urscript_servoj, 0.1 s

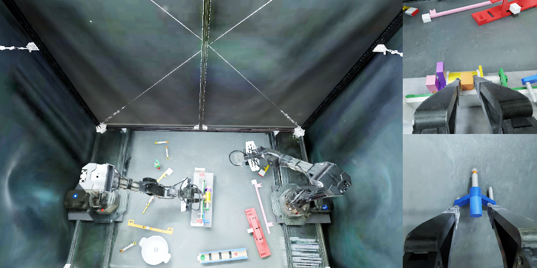R joints -49 -5 48 7 25 -66, 241 -241 49, 25 28 -93, 93 18 31, 32. L joints 3 12 43 3 -31 4, 17 -15 90, 0 -91 -41, -100 4 -9, 13. Camera -219 19 1244, 45 -2 -89, 1 -100 2
servoj([-0.8522, -0.0873, 0.8322, 0.1210, 0.4320, -1.1593]) # right
rq_move(127) # right
servoj([0.0464, 0.2105, 0.7556, 0.0522, -0.5411, 0.0749]) # left
rq_move(201) # left

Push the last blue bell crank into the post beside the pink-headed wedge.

servoj([-0.8896, -0.0845, 0.8470, 0.2601, 0.3974, -1.2924]) # right
rq_move(255) # left
